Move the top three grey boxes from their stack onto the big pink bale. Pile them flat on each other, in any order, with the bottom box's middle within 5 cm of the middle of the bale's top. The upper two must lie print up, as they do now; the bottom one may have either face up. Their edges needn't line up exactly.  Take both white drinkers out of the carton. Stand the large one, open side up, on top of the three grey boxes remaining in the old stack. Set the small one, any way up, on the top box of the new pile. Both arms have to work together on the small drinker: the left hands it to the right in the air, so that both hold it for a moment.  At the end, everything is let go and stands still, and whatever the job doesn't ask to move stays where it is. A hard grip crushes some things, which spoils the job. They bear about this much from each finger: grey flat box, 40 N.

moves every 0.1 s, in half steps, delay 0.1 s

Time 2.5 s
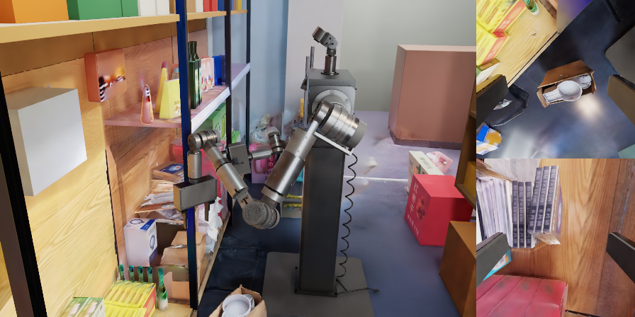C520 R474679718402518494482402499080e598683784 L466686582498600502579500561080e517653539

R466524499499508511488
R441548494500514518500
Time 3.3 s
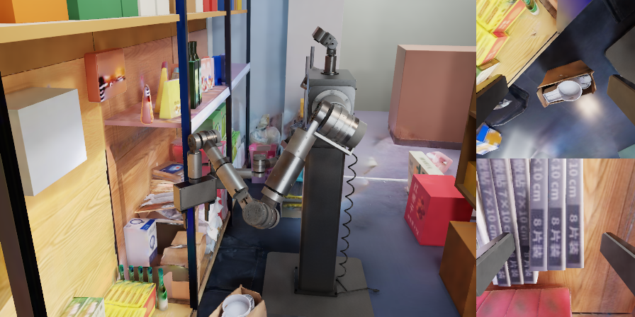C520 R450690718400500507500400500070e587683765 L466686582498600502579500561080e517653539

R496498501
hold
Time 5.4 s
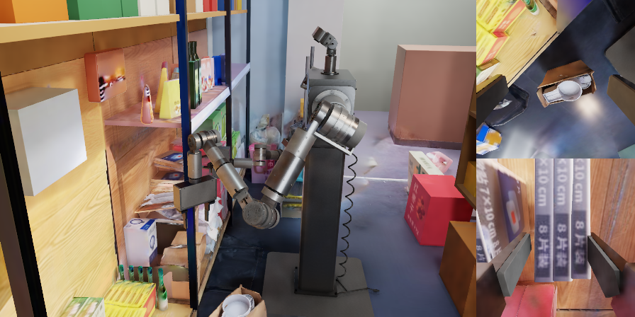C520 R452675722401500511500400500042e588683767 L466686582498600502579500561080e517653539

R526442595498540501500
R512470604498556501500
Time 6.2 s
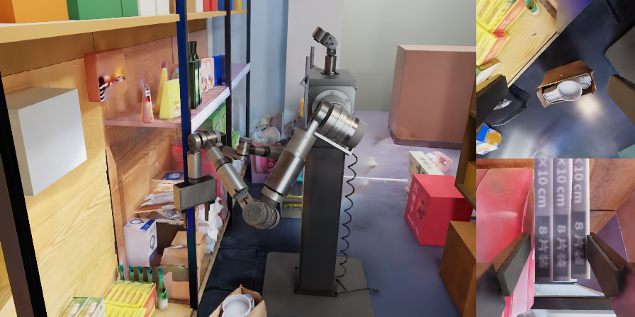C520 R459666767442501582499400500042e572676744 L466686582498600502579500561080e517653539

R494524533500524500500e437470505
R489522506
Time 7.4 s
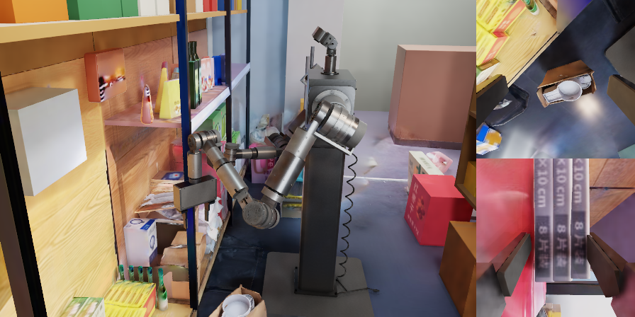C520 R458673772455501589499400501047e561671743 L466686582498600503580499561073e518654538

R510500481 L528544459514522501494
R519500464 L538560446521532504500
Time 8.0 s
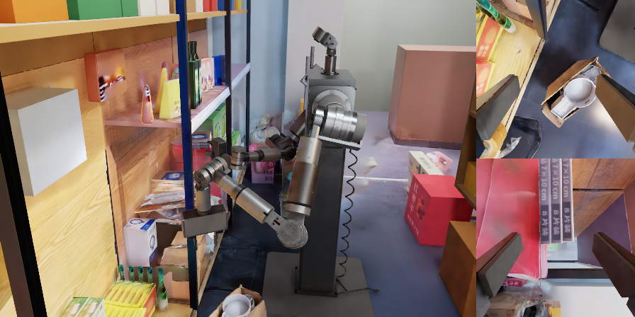C520 R466672757449502586498400501057e568674741 L476704567500595530597493523061e544658516

R589526458487438485500 L559586418528538500500
R587524467487436485500e642544626 L556584420527540501500
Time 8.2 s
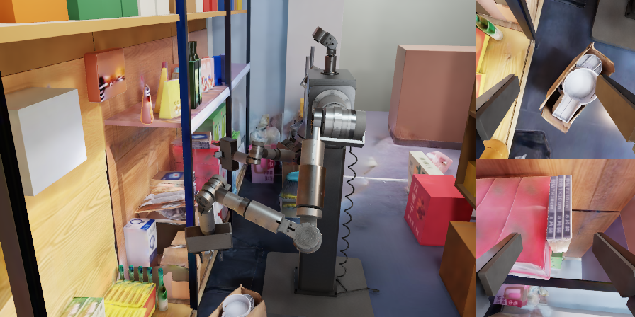C520 R474673750431510571492400506057e583681749 L482713560504591540600493505061e554657510

R581520473487442485500e616522632 L555582422527540501500
R573516479490446485500 L553580423528540503500
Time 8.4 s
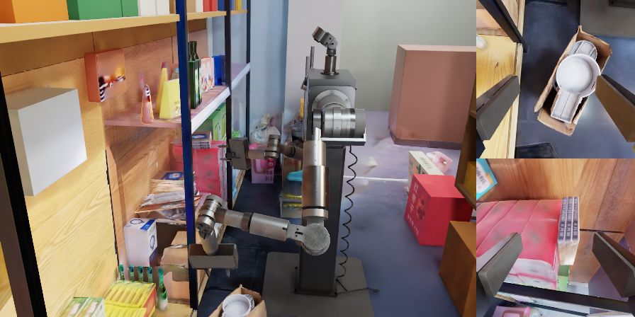C520 R482675745416518552484402508057e597685761 L488722552511587549599495487061e558656507

R552510488494460489500 L545570432525534503500
R536506499498476494500 L537562441521530501500
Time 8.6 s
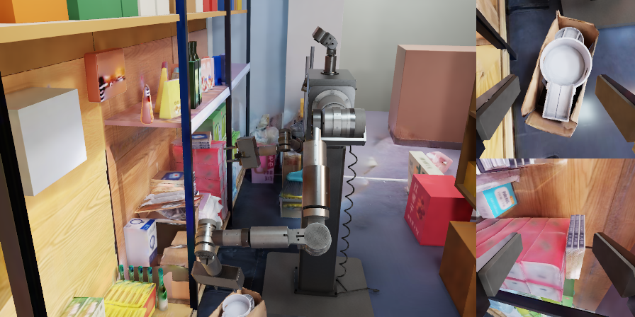C520 R489676741409524534478403508057e605685773 L494730544518581556596499471061e558655506

R517504499499488498500 L523542458516522500500
R507502505e520500499 L511524476510512500500
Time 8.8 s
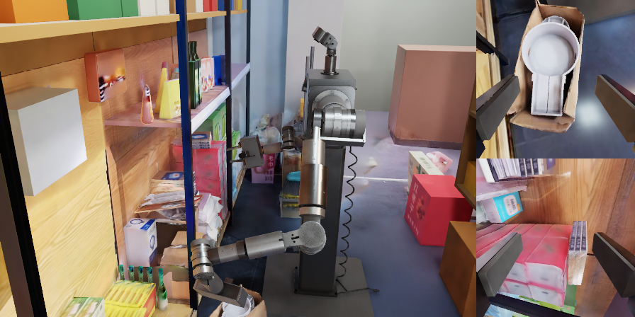C520 R491677741407525527476403508057e609684779 L498737537524577559592502461061e554654506

Re514502489 L502512490506506501500
R503504500
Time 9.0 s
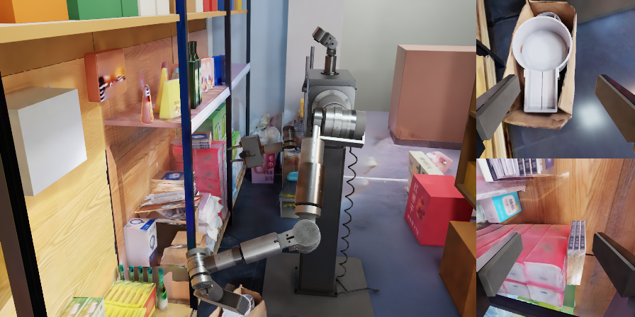C520 R492677741407525526476403507057e611684780 L499739535526575560590503457061e551653507

hold
hold
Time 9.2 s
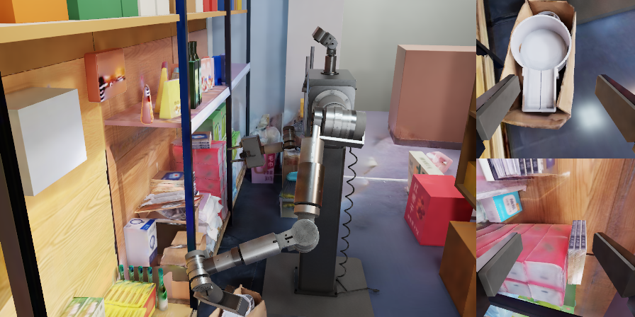C520 R492677741407525526476403508057e611684780 L499739534526575561590503457061e550653507

hold
L502518506500500500465
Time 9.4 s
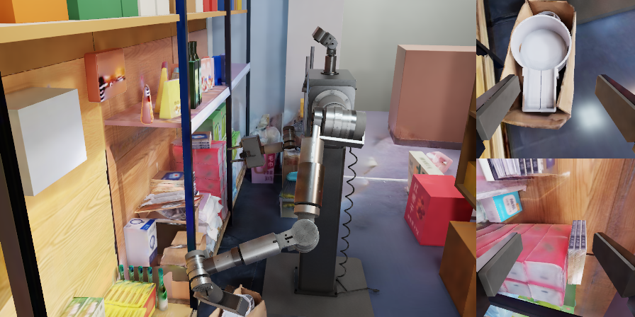C520 R492677741407525526476403508057e611684780 L499739535526575561590503457061e550653507

L503538513500502500465
L505560522502502499486
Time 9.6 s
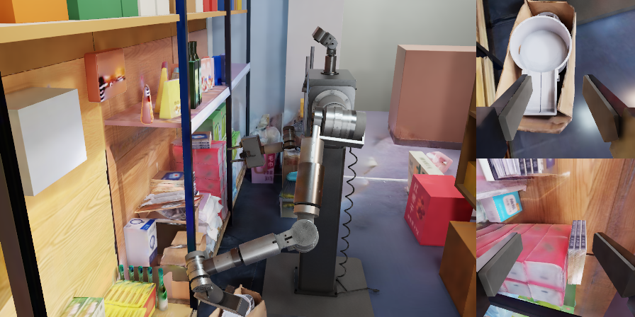C520 R492677741407525526476403507057e611684780 L499741536527575561590503456035e549654509

L505576525
L502562522
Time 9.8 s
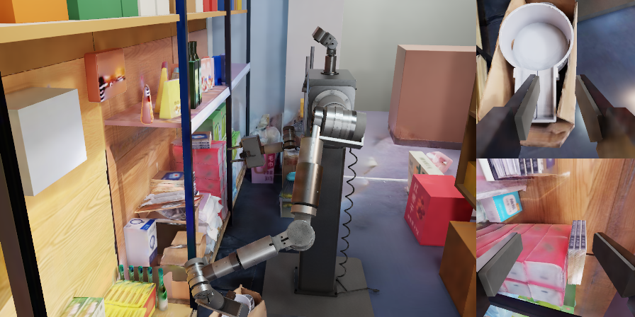C520 R492677741407525526476403507057e611684780 L500749537527575561590503456028e547656512

L501544517
L500532510
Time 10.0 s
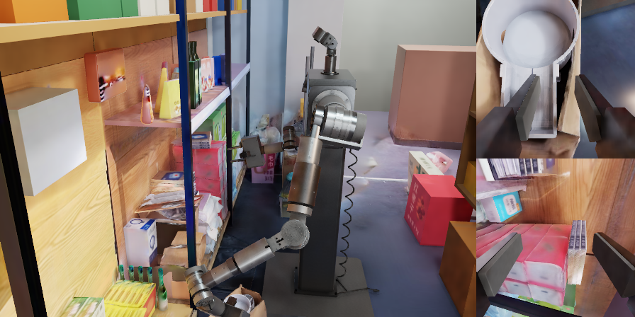C520 R492677741407525526476403507057e611684780 L500755539528574561590503456027e543657515

L499524508
L498510504
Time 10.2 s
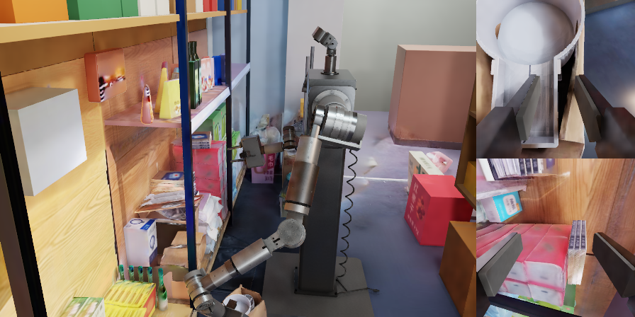C520 R492677741407525526476403507057e611684780 L500758540528574561590503456027e541657517

hold
hold
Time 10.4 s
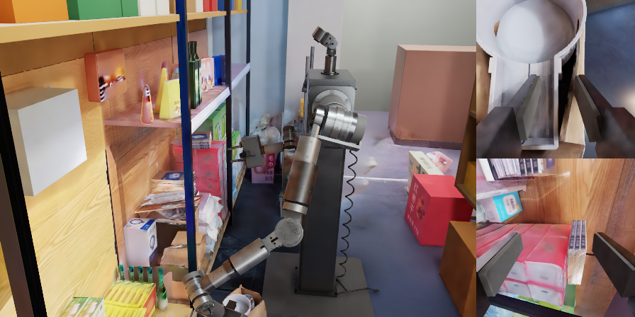C520 R492677741407525526476403507057e611684780 L500758540528574561590502456027e540657518

hold
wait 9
L498506504501500502473
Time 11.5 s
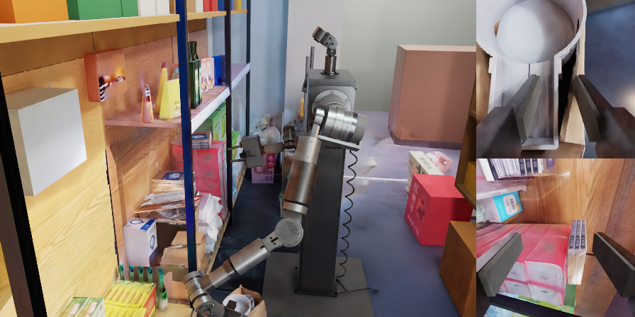C520 R492677741407525526476403507057e611684780 L500758540528574561590502456027e540657518

L498510504501500502473
L497512503500502503492
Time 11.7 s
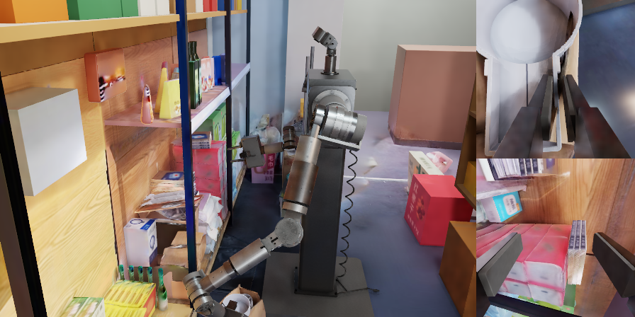C520 R492677741407525526476403507057e611684780 L500758540528574561590502456006e540657518

L497504503
L498502501
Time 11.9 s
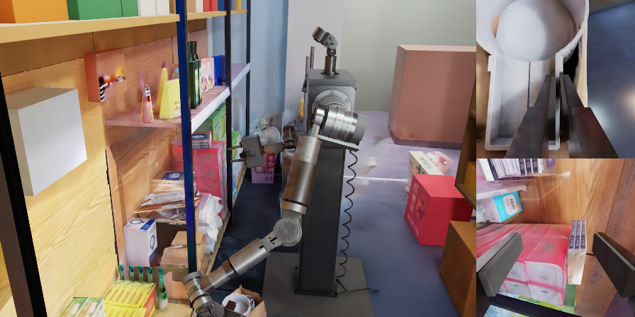C520 R492677741407525526476403507057e611684780 L500759541527574561590504456003e539657519

hold
hold
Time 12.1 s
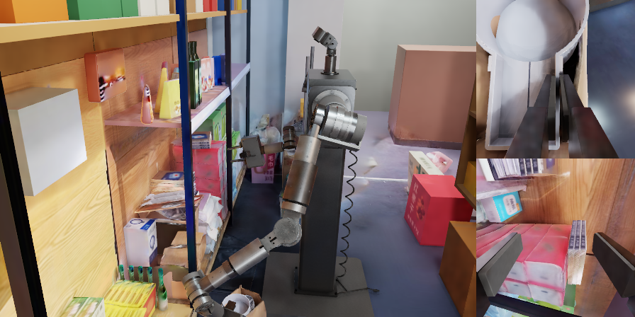C520 R492677741407525526476403507057e611684780 L499759541527574561590504456003e539657519

hold
hold
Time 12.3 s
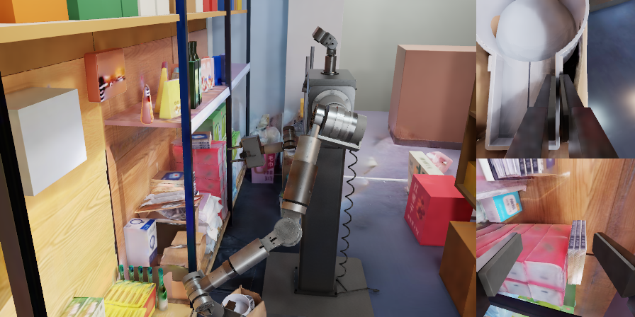C520 R492677741407525526476403507057e611684780 L500759541527574561590504456003e540657519

L500482500
L500462500
L504442502
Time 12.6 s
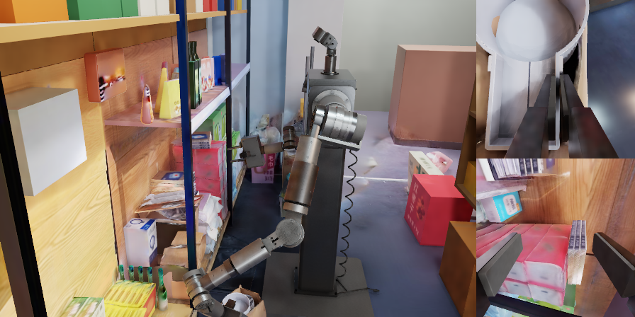C520 R492677741407525526476403507057e611684780 L499757541527575561589504455003e542658517

L502424499
L503406516
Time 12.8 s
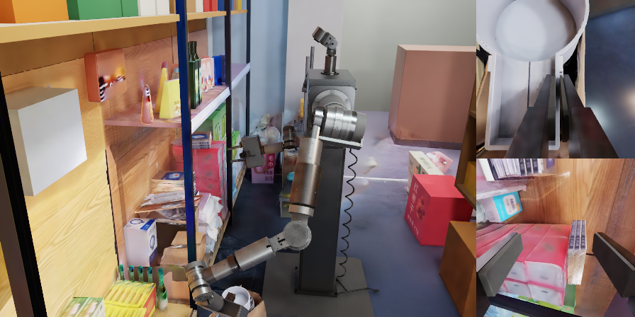C520 R492677741407525526476403507057e611684780 L499750542527574561590504456003e547657514

L502394534500498500498
L506418570497490500498
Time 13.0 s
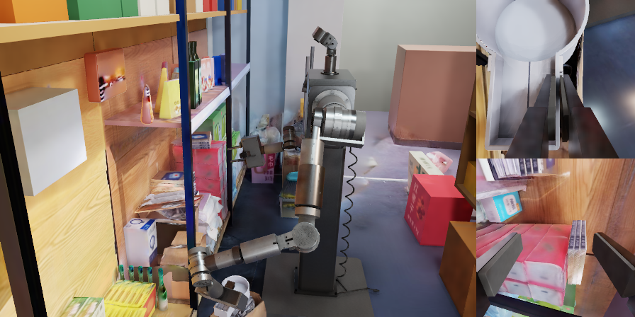C520 R492677741407525526476403507057e611684780 L499739545527574562590503457003e552657510

L510444600496482501498
L516470621497478500498
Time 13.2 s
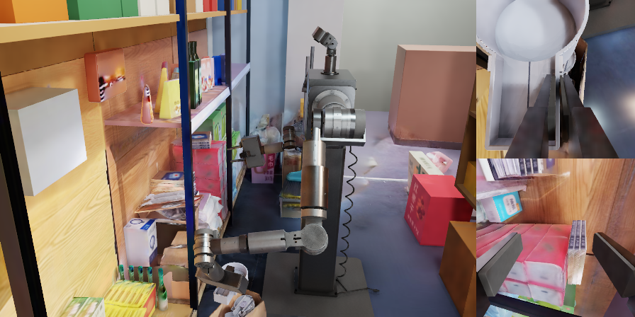C520 R492677741407525526476403507057e611684780 L499730553523575562593502462003e559658509

L518490630497476500498
L518494633497474500498
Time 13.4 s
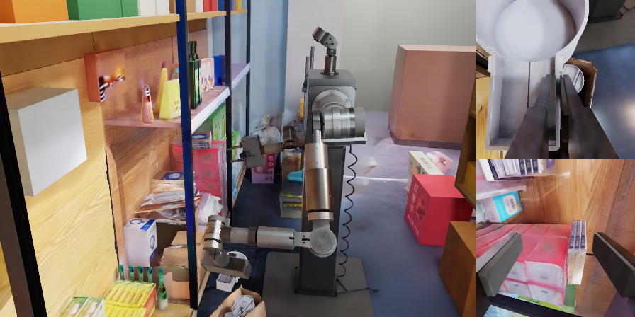C520 R492677741407525526476403507057e611684780 L500727566517576562596502472003e565662512

L519494634499474498498
L518492635500476500498
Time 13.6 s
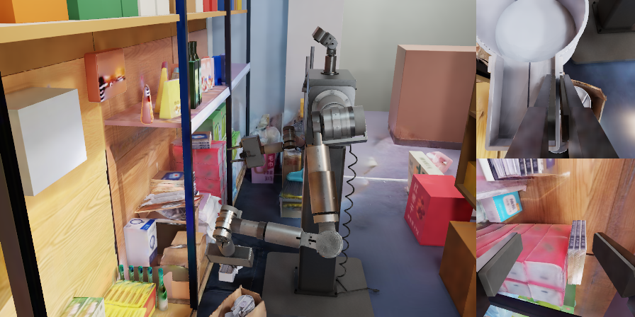C520 R492677741407525526476403507057e611684780 L501726580510578562599501483003e571668518

L516490637497474500498
L515490638499474498498
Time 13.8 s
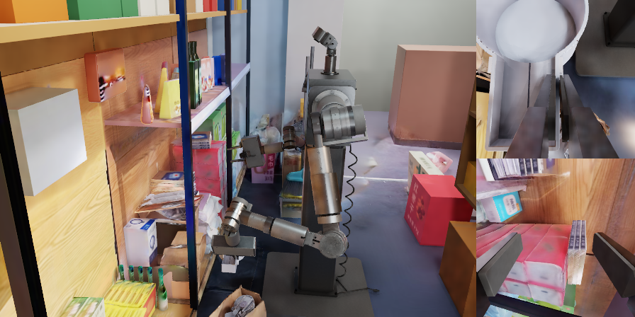C520 R492677741407525526476403507057e611684780 L502726593504579561600500493003e575673526

L517488641500474500498
L516488639499474498498
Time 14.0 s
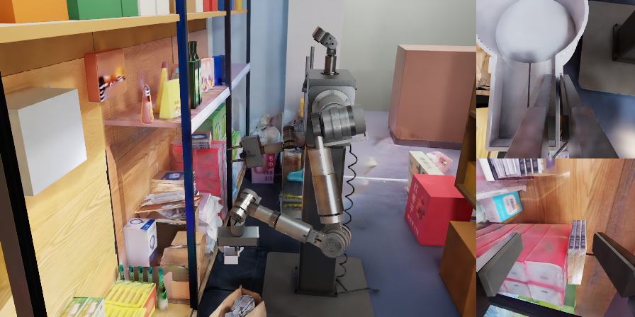C520 R492677741407525526476403507057e611684780 L503725607497580560600500504003e579678535

L517488641500474500498
L513478639500474500498
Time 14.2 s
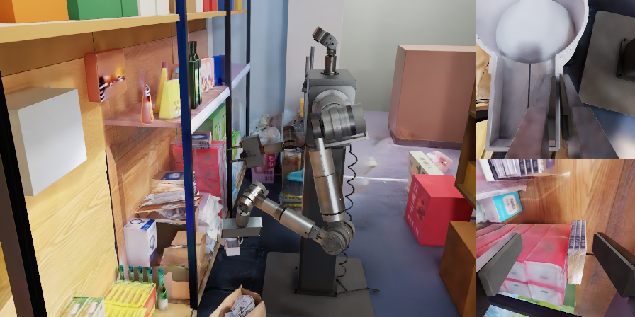C520 R492677741407525526476403507057e611684780 L504724621491581558599500515003e582682548

L513470639503474497498
L503454637506474501498
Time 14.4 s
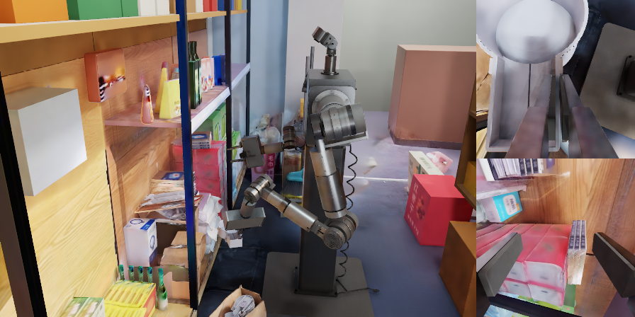C520 R492677741407525526476403507057e611684780 L504722634484582556597501526003e586684561

L501444631506474501498
L495428623508476504498
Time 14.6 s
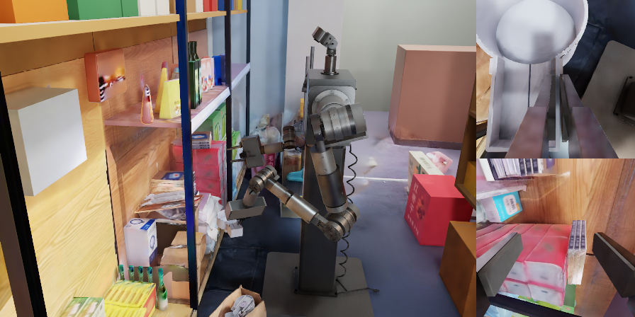C520 R492677741407525526476403507057e611684780 L504717647477581555593501537003e588685575

L490418614509476505498e479494569
L484410604511478504498e458494550
